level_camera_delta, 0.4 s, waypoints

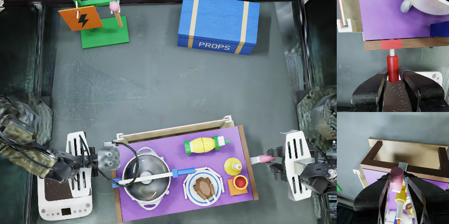R 242 777 48, -25 94 24, 15 28 -95, 19. L -202 832 39, 24 97 4, 14 1 -99, 16. Camera 949, -1 98 21, 100 1 0

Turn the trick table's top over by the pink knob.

R501501492498499500489 L507500501500500499490
